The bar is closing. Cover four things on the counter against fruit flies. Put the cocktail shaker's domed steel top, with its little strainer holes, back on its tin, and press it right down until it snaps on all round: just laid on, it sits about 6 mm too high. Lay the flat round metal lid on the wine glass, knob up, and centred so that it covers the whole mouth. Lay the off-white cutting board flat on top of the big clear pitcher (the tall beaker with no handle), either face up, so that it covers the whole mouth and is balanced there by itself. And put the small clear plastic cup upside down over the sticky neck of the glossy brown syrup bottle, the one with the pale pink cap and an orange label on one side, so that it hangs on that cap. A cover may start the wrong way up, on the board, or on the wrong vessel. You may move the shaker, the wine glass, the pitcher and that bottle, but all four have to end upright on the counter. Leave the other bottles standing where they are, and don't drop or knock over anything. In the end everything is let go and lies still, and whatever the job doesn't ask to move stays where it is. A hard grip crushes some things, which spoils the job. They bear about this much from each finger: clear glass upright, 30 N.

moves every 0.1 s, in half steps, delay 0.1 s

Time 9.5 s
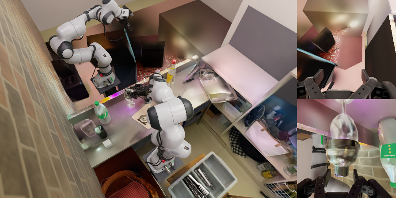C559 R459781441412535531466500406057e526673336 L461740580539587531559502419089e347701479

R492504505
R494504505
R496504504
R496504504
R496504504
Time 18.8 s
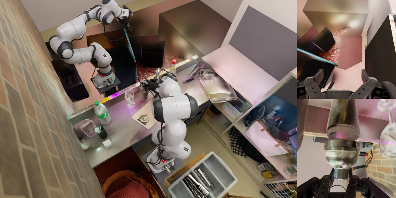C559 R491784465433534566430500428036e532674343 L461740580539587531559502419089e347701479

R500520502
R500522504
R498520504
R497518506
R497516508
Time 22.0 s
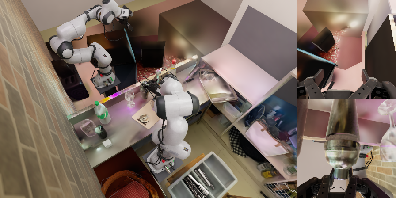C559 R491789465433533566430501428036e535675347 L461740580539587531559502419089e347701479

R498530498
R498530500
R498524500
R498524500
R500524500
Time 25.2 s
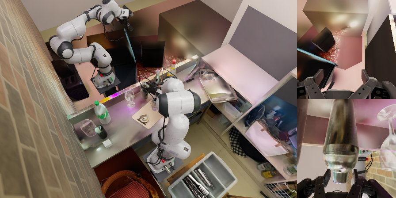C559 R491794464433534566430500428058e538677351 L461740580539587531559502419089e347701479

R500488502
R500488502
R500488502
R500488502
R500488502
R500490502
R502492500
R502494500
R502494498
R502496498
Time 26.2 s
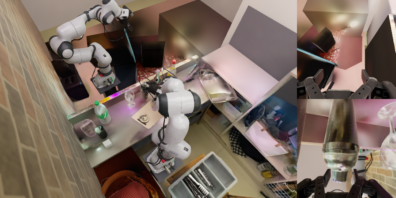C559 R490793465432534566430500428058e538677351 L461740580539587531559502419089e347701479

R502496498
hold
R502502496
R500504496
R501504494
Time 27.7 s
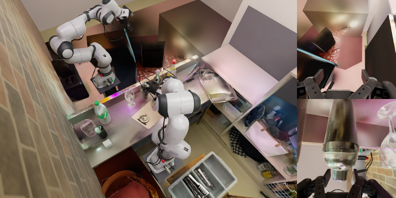C559 R491792465433534566430500429058e536676349 L461740580539587531559502419089e347701479

R547442442498498500500
R549438422496494502500
R536448427496494502500
R529474416492490501500
R522498410490488503500
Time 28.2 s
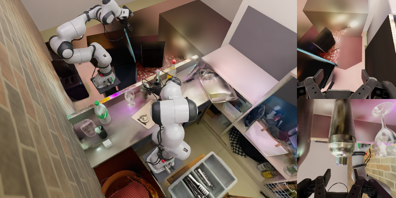C559 R498784457432532566430498429058e530673337 L461740580539587531559502419089e347701479

R520512407488486503500
R533532419490488499500
R542546431495488494500
R549556442499490488500
R540544459501490490500
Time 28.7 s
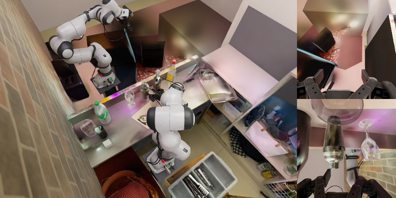C559 R504789442429537560434494426058e526673329 L461740580539587531559502419089e347701479

R539550463503490492532
R541558463503488494532
R547570462503488494531
R539564471504490498516
R538570473504490500500
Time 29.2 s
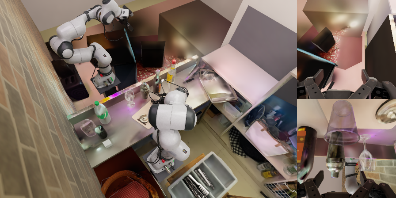C559 R512798433430542558435498424088e529673331 L461740580539587531559502419089e347701479

R539576471502488500500
R543580470502488500500
R538570477502490502500
R536564483504490502500
R531558489504490500500
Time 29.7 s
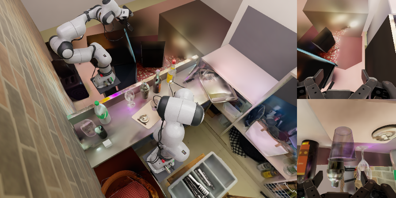C559 R520808426430543557436498423089e539674340 L461740580539587531559502419089e347701479

R529552492504490500500
R525548494502490500500
R522544496502490500500
R520540496502490500500
R518538498502490498500
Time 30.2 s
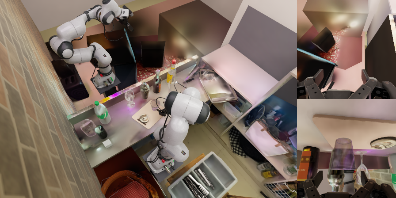C559 R524814423429543556437498422089e547676345 L461740580539587531559502419089e347701479

R518538498502492498500
R516538497502492498500
R516538495502492498500
R516536495502490498500
R514534497502492498500
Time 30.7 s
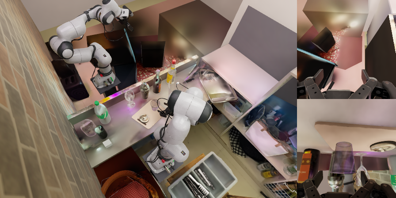C559 R526817422429542556438498422089e551677347 L461740580539587531559502419089e347701479

R512530501502492498500
R508528503502492498500
R508526503502492498500
R508526501502492498500
R506524501500494498500
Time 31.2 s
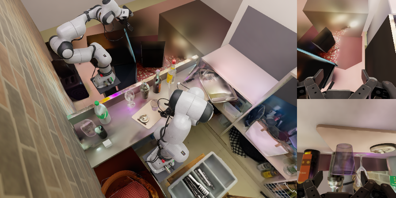C559 R527818422428542555439499421089e552677348 L461740580539587531559502419089e347701479

R502522500
R496518498
R494510496
R494504496
R498498498
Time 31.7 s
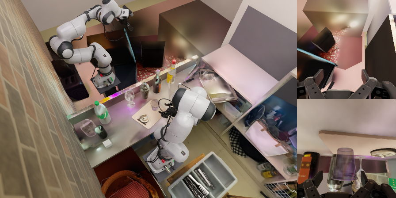C559 R528821422427542554441500420089e557680351 L461740580539587531559502419089e347701479

R498494498
R500494500
R500494498
R500494498
R500494498
R500494498
R500494498
R500494498
R500494498
R498496498
R498498496
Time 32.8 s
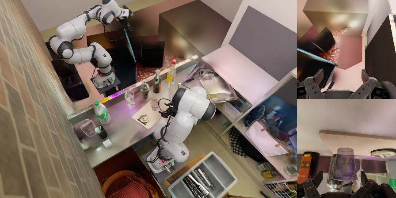C559 R528821423427543554441501419089e557680351 L461740580539587531559502419089e347701479

R497500494
R497500494
R498500496
hold
hold
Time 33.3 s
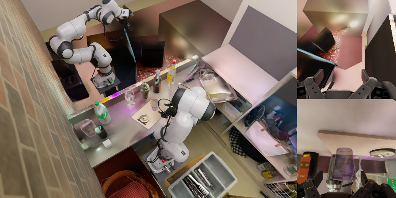C559 R527821422427543553441500419089e556679351 L461740580539587531559502419089e347701479

hold
hold
R483508513
R466518523
R453526534
R448532540
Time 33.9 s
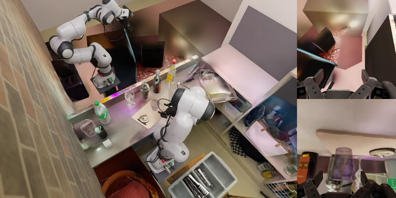C559 R526821422427543553441500419089e555679351 L461740580539587531559502419089e347701479

R457532536
R465534535
R475536538
R478536540506504503500
R481534538506504503500
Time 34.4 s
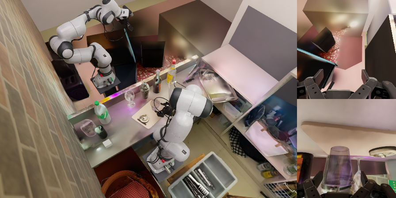C559 R519822425427545551442498419089e554680354 L461740580539587531559502419089e347701479

R481534536506502503500
R481534536
R481532536506502501500
R481532536506504501500
R483530533506504501500
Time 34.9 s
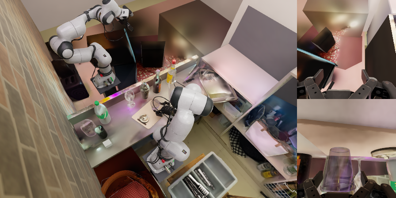C559 R516824427426544551442498419089e555682357 L461740580539587531559502419089e347701479

R487528529506504501500
R490526527
R494524526
R494522526
R494522526
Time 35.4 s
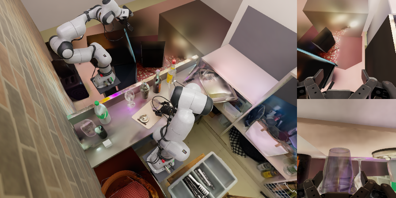C559 R515825428427544552442499419089e556682358 L461740580539587531559502419089e347701479

R492522519
R491522509
R492520501
R496514496
R498506496
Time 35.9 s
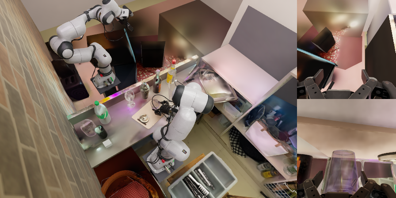C559 R514828431427543554441501419089e558685361 L461740580539587531559502419089e347701479

R504498496
R506492499
R506490499
R502490498
R500490496
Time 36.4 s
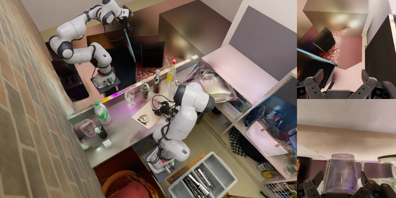C559 R515829431427542554440500420089e560686363 L461740580539587531559502419089e347701479

R498490496
R498490496
R500492496
R500492496
R501494494
R499496492
R497498492
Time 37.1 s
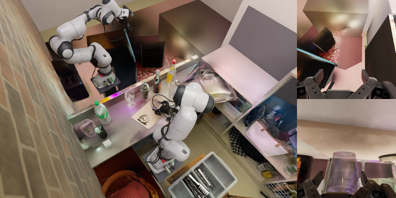C559 R515828432427542554440501420089e560686362 L461740580539587531559502419089e347701479

R497500494
hold
hold
hold
hold
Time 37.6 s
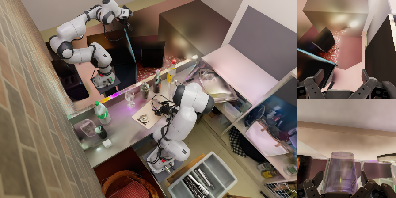C559 R515828430427543554441501420089e559685362 L461740580539587531559502419089e347701479

R500498502498500502485
R500498502498500502485
R500498502500498502486
hold
hold
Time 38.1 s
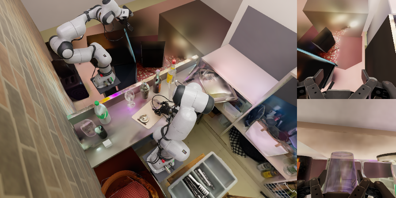C559 R515828430427543554440500420074e559685362 L461740580539587531559502419089e347701479

hold
hold
hold
hold
hold
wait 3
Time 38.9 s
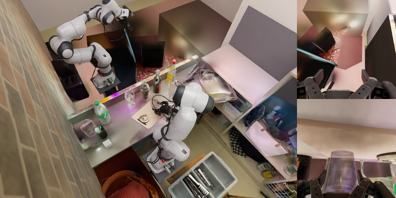C559 R514828431427542553441500419074e559685362 L461740580539587531559502419089e347701479

hold
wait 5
R498502500500500500515
R498502500500500500515
R498502500500500500514
hold
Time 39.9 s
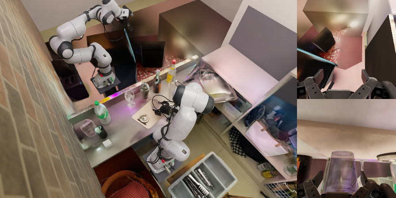C559 R515828431427542553441500419089e559685362 L461740580539587531559502419089e347701479

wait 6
R498498500
R498494500
R498494500
R498494500
R498494500
R498494500
R500496500
R500496500
R500496500
R500496500
R500496500
R500496500
R502496498
R502496498
hold
hold
R498500496
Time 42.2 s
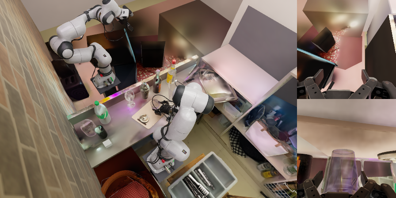C559 R515827431427542553441500419089e559685361 L461740580539587531559502419089e347701479

R498502496
R498502496
hold
hold
hold
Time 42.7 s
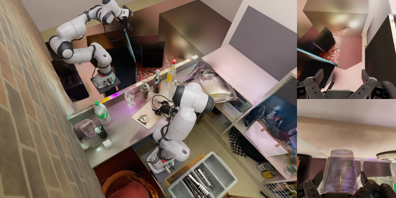C559 R514827431427542553441500419089e558685361 L461740580539587531559502419089e347701479

hold
R502500502500502500485
R502500502500502500485
R502500502500502500486
hold
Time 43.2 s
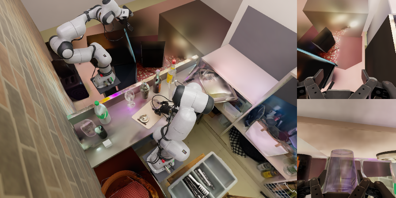C559 R514827430427542553441500419074e558685361 L461740580539587531559502419089e347701479

hold
hold
hold
hold
hold
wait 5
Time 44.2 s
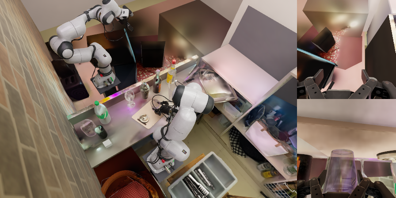C559 R515827431427542554441499420074e558685361 L461740580539587531559502419089e347701479

R500500500500500498515
R500500500500500498515
R500502498500498498514
R498502498
hold
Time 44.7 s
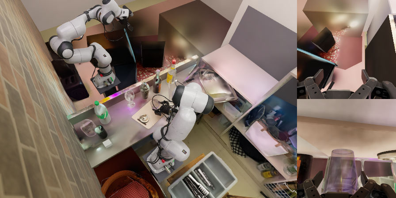C559 R515827431427542554440500420089e558684361 L461740580539587531559502419089e347701479

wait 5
R500496500
R500492500
R500492500
R498492500
R498494498
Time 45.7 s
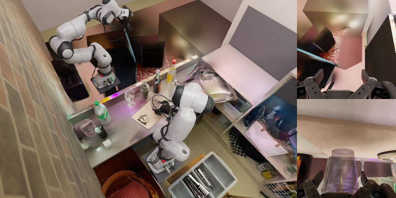C559 R515826431427543554441500420089e558684360 L461740580539587531559502419089e347701479

R498496498
R498498498
hold
hold
hold
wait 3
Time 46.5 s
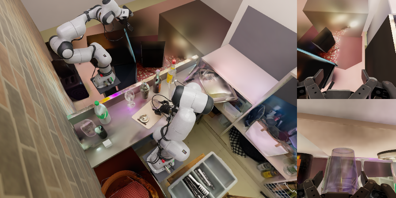C559 R515826431427543554441501420089e557684360 L461740580539587531559502419089e347701479

hold
hold
R498498498500500502485
R500500498500500502485
R500500498500500502486
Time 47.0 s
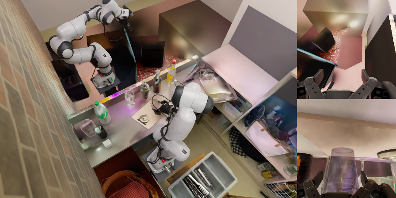C559 R515826431427543553441500419082e557684360 L461740580539587531559502419089e347701479

hold
hold
hold
hold
hold
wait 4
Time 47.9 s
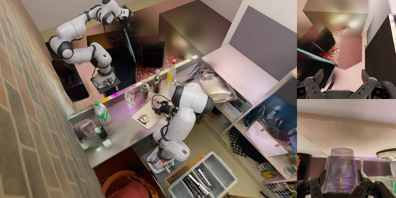C559 R514826431427543553441499419075e557684360 L461740580539587531559502419089e347701479

hold
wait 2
R498460502500500502500
R498418502497500506500
R498400502493500515500
R498394498490500523500
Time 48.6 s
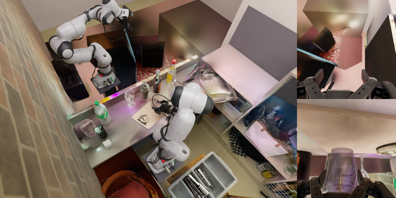C559 R514821431425540553441496419075e556682358 L461740580539587531559502419089e347701479

R496410496485500531500
R495430494483500539500
R494446497480500544500
R496456504480502548500
R497460510480502550500
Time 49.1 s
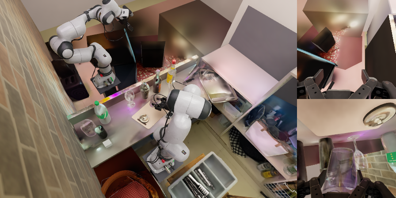C559 R512805430416527548446474420075e551678350 L461740580539587531559502419089e347701479

R497464516479502552500
R496466522481500555500
R498468526481500555500
R499470530481500555500
R501470530481502555500
